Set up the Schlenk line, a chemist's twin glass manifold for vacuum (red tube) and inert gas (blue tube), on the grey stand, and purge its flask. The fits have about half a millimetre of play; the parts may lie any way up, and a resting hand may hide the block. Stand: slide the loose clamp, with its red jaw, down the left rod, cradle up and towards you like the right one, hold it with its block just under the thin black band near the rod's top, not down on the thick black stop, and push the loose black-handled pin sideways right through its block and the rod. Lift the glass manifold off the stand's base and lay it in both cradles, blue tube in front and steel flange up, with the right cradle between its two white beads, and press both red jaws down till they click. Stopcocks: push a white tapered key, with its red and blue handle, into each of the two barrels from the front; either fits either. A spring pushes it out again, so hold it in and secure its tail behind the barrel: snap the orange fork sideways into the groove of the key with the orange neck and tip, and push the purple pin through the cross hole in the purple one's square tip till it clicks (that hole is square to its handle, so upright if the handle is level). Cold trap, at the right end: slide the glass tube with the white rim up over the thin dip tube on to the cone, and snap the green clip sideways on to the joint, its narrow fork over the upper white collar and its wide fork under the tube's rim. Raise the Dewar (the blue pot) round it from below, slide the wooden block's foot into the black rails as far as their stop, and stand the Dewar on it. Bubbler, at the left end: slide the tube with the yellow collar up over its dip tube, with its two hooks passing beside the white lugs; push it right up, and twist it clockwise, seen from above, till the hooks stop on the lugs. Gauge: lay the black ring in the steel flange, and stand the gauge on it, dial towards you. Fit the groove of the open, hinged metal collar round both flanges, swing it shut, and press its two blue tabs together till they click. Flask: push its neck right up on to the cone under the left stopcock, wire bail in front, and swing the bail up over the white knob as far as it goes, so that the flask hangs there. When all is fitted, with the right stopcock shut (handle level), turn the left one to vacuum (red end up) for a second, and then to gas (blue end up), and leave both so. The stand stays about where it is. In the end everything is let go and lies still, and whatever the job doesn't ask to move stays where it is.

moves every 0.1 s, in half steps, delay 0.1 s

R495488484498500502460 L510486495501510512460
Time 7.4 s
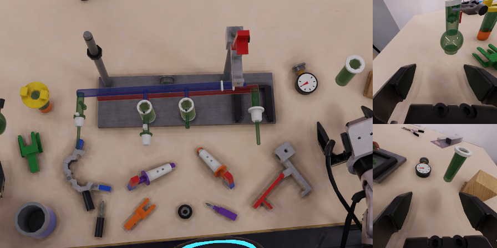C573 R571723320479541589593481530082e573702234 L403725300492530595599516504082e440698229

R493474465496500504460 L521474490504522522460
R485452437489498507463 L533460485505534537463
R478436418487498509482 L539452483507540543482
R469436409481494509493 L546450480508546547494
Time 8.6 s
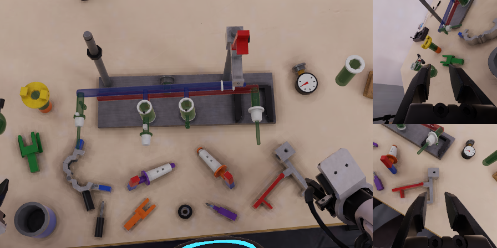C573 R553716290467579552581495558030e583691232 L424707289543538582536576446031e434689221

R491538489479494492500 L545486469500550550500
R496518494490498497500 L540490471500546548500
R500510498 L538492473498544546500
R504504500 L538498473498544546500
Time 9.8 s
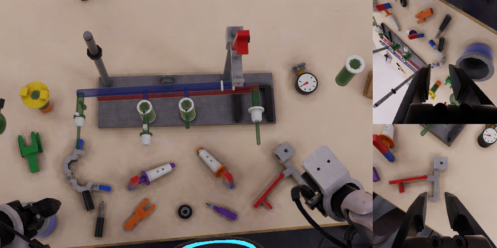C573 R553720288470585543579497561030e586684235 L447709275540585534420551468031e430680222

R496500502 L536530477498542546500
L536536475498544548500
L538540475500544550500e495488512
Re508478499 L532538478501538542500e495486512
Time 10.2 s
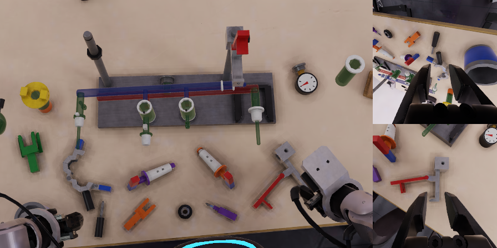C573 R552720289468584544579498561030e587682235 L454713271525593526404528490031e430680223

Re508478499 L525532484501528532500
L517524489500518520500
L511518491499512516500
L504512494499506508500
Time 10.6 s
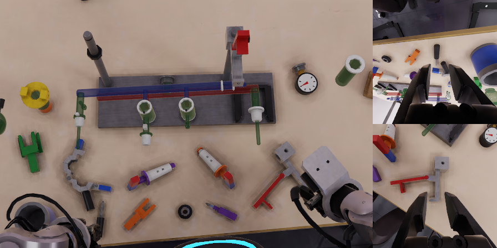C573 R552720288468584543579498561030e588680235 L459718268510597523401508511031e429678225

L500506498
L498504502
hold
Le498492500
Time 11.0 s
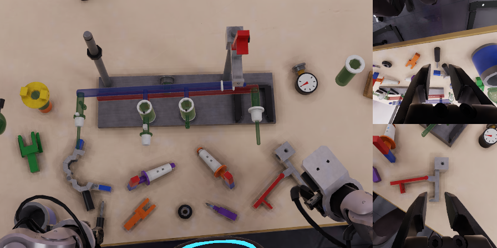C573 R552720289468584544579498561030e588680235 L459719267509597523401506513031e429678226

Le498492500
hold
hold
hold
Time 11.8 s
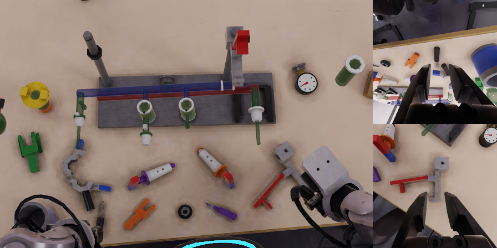C573 R552721288468584543579499561028e588680235 L459720268510597523401507511031e429679226

R501536514 L513536507
R501522512 L506524502500498500500
R499518510 L502522502
R495516510 L500520502
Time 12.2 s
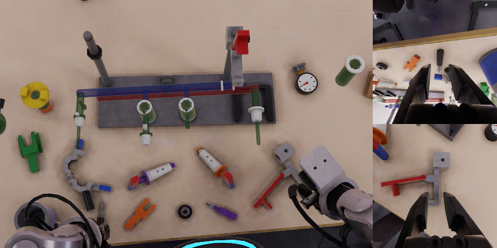C573 R552726290468585543580499560026e587682235 L461724269509597524401507509031e431683227

R495518510 L502520502
R495516508 L500518502
R497512508 L502514502
R495510508 L502514502
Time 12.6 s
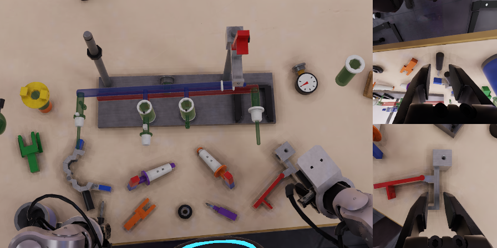C573 R552729291468585543580499560026e586683236 L461728270509597524401507509031e432686227

R495512508 L502514502
R495510508 L502512502
R497504508 L502506500
R498500506
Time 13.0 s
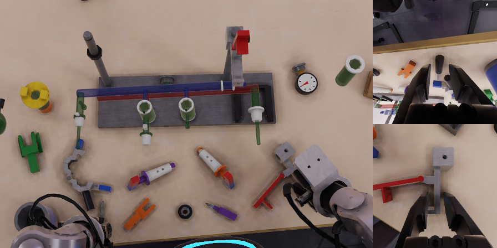C573 R551731291469585543580499560026e586684236 L461729270509597524401507509031e432687227

R498500504
hold
hold
hold
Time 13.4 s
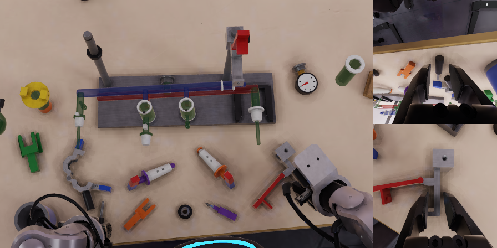C573 R551731292468584544580499560026e586685236 L461730270509597524401507509031e433687227

L504502500
hold
hold
hold
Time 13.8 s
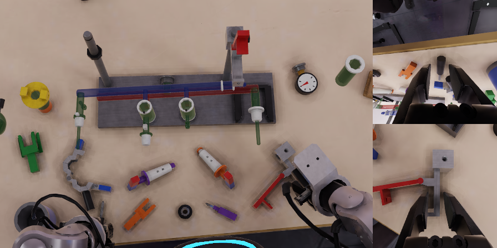C573 R551731292468584544580499560026e586685237 L462730270510597524401507510031e433688227

hold
hold
R500500500498500500474 L500500500500500500470
R500500500498500500474 L500500500500500500470
R502500500500500500488 L500500500500500500484
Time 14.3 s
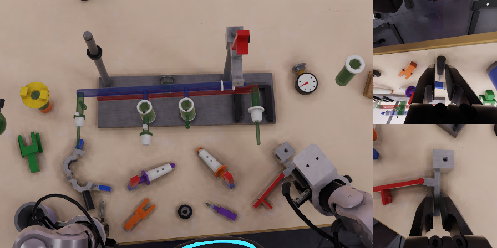C573 R551731292468584543580499561010e586685237 L462730270510597524401507510015e433688227

R500500500500500500492 L500500500500500500489
R500500500500500500492 L500500500500500500489
R500500498500500500492 L500500500500500500489
hold
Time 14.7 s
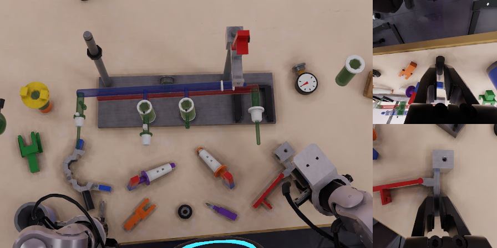C573 R551731292468584543580499561009e586685237 L462730270510597524401507510012e433688227

hold
hold
hold
R500484500 L500484500
R500468500 L500468500
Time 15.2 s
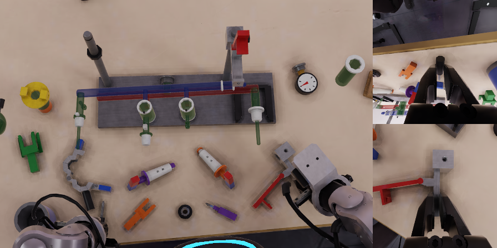C573 R551731292469584543580499560009e586685237 L461730270509597524401507510012e432687227

R498446502 L502448498
R495430508 L504438498
R494450506 L504456498
R494474504 L506478500
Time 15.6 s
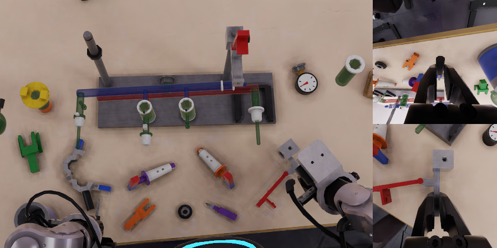C573 R551723292469585543580498560009e587682238 L461722270508597524401506511012e430681228

R496492502 L504494500
R498492506
R498492506
R498494506
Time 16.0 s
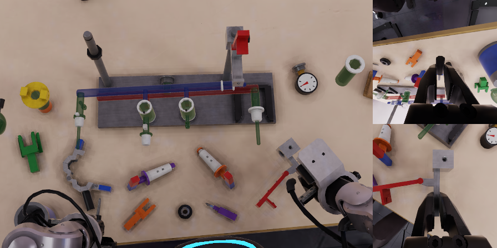C573 R551722291469585542580499561009e587682239 L462720270510597524401507510012e429679229

R498494506
R498496504
hold
hold
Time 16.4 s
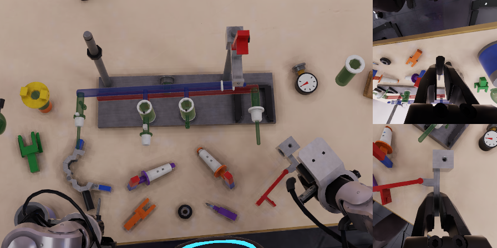C573 R551721292468584543579499561009e587682239 L462720270510597524401508510012e429679229

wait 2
R482490505505508514492 L514490505499492486490
R461480507508514527492 L525480510498486470490
R435470511513518541492 L533470517498478450490
R421466512514518547492 L532466521497472438490
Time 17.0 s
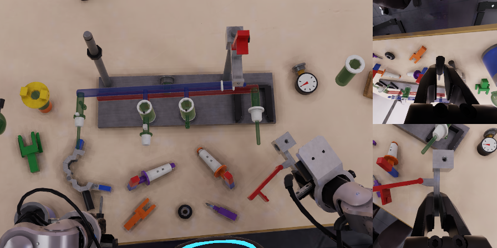C573 R546719293462579549583505556009e585686238 L464718271519595524402518505012e429679228

R402458518516520553492e466556501 L526466522499472436490
R392452523515520557492e455560508 L520468522501472438490
R382452525513516559492 L514468521501472436490
R380454526509514557492 L512468523499470434490
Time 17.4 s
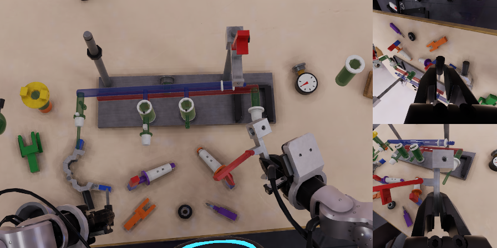C573 R527710299445555564584531545009e576698240 L468713274551581530419557485012e432685224

R381454529506510551492 L510468523499470432490
R383454529504506546492 L508468521499470432490
R393456530501504540492 L506470521499470432490
R397456528499502536492 L504470520499470432490
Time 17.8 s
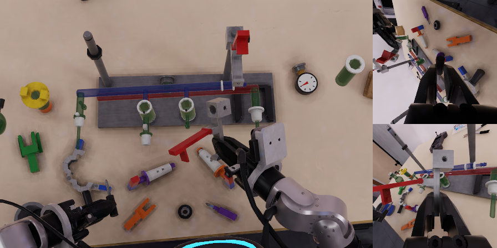C573 R507701306436533569573555541009e561706247 L470708278572555541453583471012e435691220

R397450530497498536492 L500470522499470432490
R393444530495496538492 L496472520499470432490
R393436532491494537492 L490474519497468432490
R393434530487492537492 L488478519495470431490
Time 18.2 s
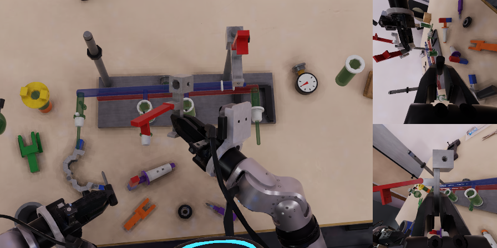C573 R490690313430518569557572539009e546707255 L469705282579524556496594465012e441697217

R397430530483490539492 L486478519495472433490
R397428528481488539492 L487480517495472435490
R405428529475486540492 L487480517493472435490
R408430525471482542492 L486480519491472433490
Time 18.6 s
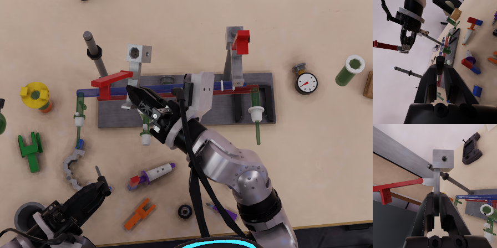C573 R474677321424509565537588532009e532700264 L467702285571497570538585465012e446701214

R418438522462478543492 L484480521489472431490
R426444520456476545492 L486478519489472431490
R447460512459476535492 L486478519487472431490
R464476503468478526492 L486478519485474431490
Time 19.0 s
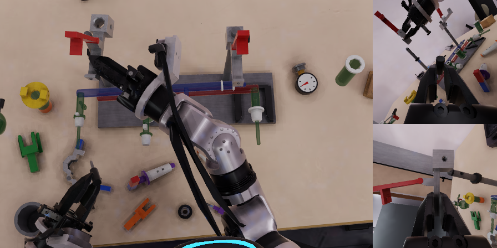C573 R463667327417503555510599510009e524690270 L463699289550478583575559471012e453704210

R474484494481482517492 L486478521483476430490
R479482490487484513492e480478502 L488478521483478430490
R481480484497488508492e478484496 L488478521481480432490
R483484483504490500492 L488480521477482432490
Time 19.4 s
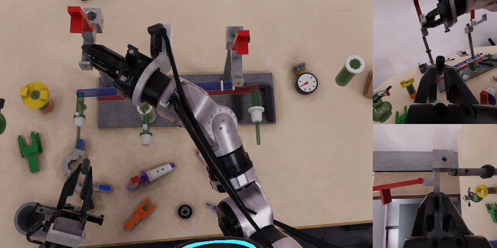C573 R462667329414503550501600496009e523686272 L460697292528472592594526479012e458705207

R487486485508494497492 L488482521476486430490
R481484480508492497492 L488482521474488430490
R481482482510494499492 L484486519473492434490
R481482480510494499492 L480488519473496438490
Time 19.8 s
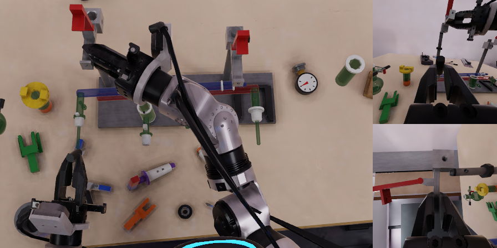C573 R462667329413503549500600495009e521685271 L455694296505482598597478491012e458705207

R485486485508494499492e485494493 L470490520471500435490
R491488489506496498492e485494493 L464492519469504433490
R498496496 L454498520467510433490
R504504502 L444500520467514433490
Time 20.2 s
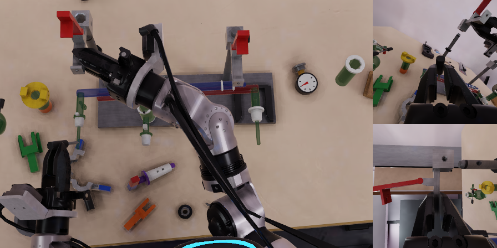C573 R460665326412501547501600499009e519684271 L449693300501497600585447498012e452703210

L439508515474514444490
L441510511482514454490
L451510506488510469490
L461506505494506479490e486494521
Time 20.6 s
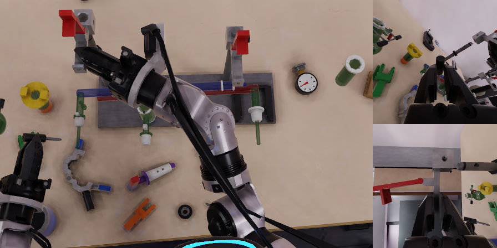C573 R460665327412502547502600499009e519685270 L438695303512512599563423502012e442698215

L478502500499502490490e501506516
L490500499
hold
hold
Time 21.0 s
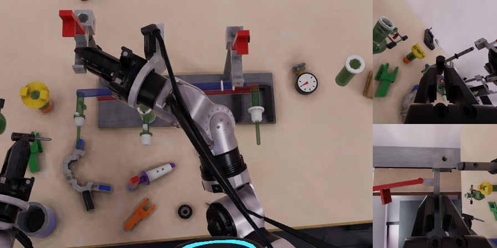C573 R460665327412502547502600499009e519685270 L435695303513513598560420502012e441697217

hold
hold
hold
L502496502
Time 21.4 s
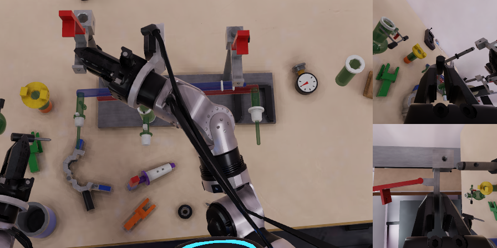C573 R460665327412502547502600499009e519685270 L435695303513513598560420503012e441697217

hold
hold
hold
hold
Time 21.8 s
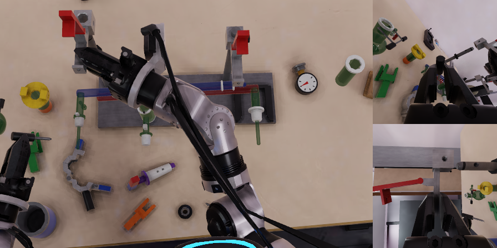C573 R460665327412502547502600499009e519685270 L435695303513512598560420502012e441697217

R500502496500498502492
R501504490502496502492
R501502490
R498496494
R498494496
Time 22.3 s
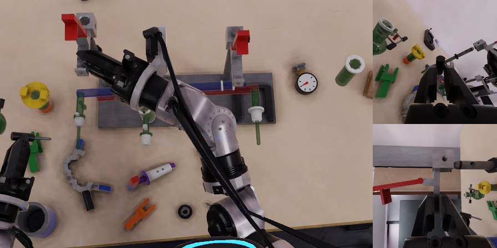C573 R461666326412501547501600500009e519686270 L435695303513512598560420502012e441697217

R498496496
R496496496
R498496496
R498498498
hold
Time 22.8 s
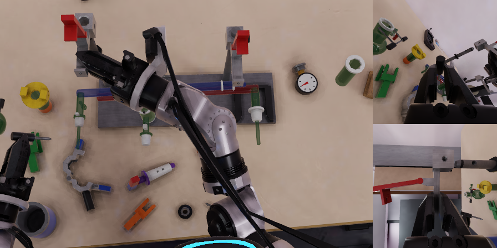C573 R461666326411501546501600500009e519686270 L435695303513512598560420502012e441697217

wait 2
R498504498
R496510498
R498510498
R500506500
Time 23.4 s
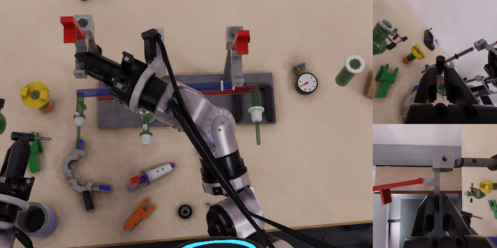C573 R460666325411500546500600500009e519686269 L435695303513512598560420502012e441697217

R502504502
R502502502
hold
R502504502
R502504502
R502504502
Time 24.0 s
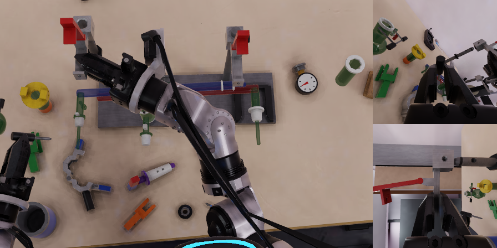C573 R460667325411501546501600500009e519686269 L435695303513512598560420502012e441697217

R502502502
hold
hold
hold
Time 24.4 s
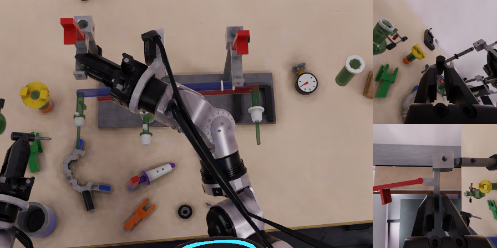C573 R460667325411500546500600500009e519687269 L435695303513512598560420502012e441697217

hold
R502508502
R500512502
R500514500
R500514500
R500514500
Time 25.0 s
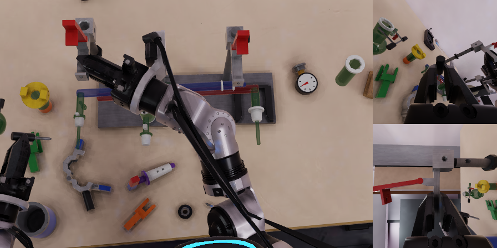C573 R460669325411500546500600500009e520687269 L435695303513512598560420502012e441697217

R498514500
R500512500
R500508500
hold
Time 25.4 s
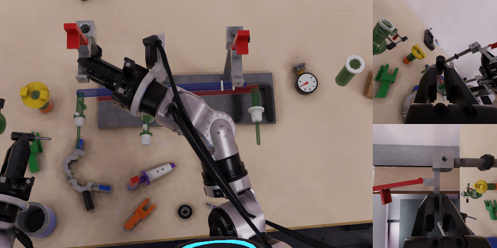C573 R460671325411500546500600500009e520688269 L435695303513512598560420502012e441697217

hold
R500512500
R500522500
R500524500
R498522500
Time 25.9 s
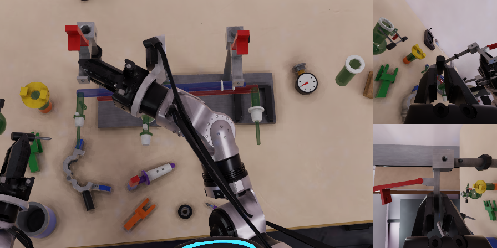C573 R460673325411500546500600500009e520689268 L435695303513512598560420502012e441697217

R500520500
R500520500
R498516500
R498518500
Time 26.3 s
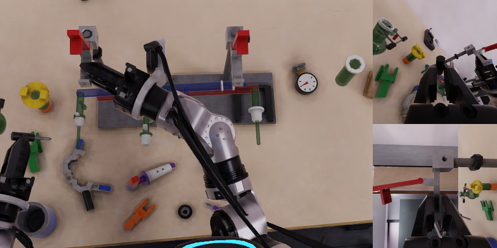C573 R460676325411500546500600500009e521690268 L435695303513512598560420502012e441697217

R500514500
R500506498
hold
hold
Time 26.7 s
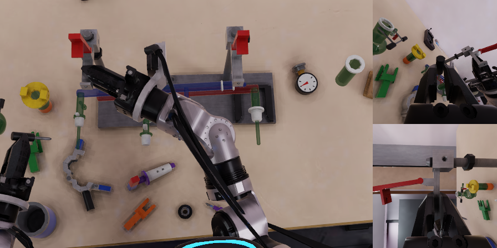C573 R460678325411500546500600500009e521691268 L435695303513512598560420502012e441697218

hold
hold
hold
hold
hold
hold
hold
R502502500
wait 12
L487496517503496490490
L475490534506490480490
L469484568505486462490
L471482592506486448490e516518606
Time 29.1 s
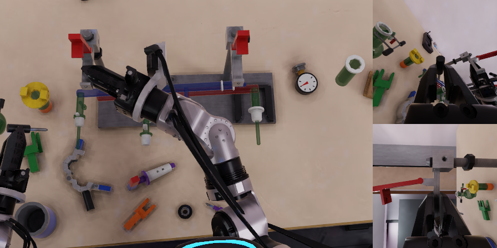C573 R460678325411500546501600500009e521691267 L432692309510507599551414501012e441698225

L492482600503494442490e523514616
L515488593498504446490
L538486581496514456490
L558482579495520459490
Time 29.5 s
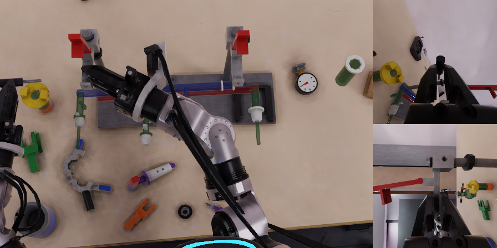C573 R460678325411500546501600500009e521691267 L433686327510500600521402498012e445699243

L563478565497522468490
L558476553498520474490
L544484532497514484490
L531490518499510492490
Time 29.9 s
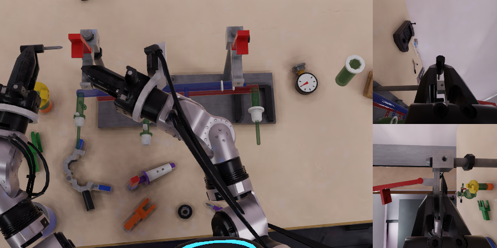C573 R460678325411500546500600500009e521691267 L441682336518499598504400498012e449696254

L519492508500506498490
L516492505e513496515
L514490503e511498513
L514494503
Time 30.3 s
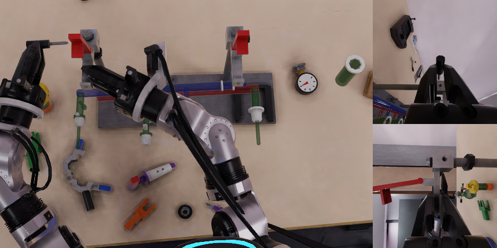C573 R460678325411500546500600500009e521691267 L443682338521498598500400498012e451696257

L512496503
L512494505
L512494503
L508496503
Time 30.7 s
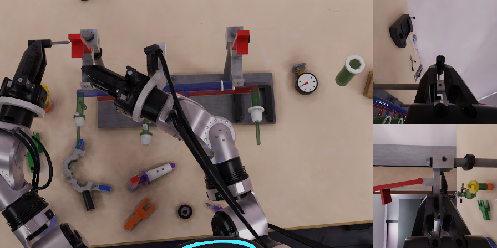C573 R460678325411500546500600500009e521691267 L443682338521499598501400499012e451696257

L504498500
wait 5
L506498500500502500490
L512498499
L516498499500504498490
